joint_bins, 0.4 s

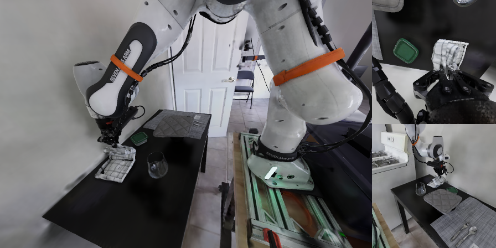R joints 4 30 8 -106 -11 144 7, 667 131 118, 14 1 -99, -19 98 -1, 9. Camera 208 417 481, 28 -79 -54, -95 -31 -4

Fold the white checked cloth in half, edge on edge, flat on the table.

134 132 127 130 126 129 135 0
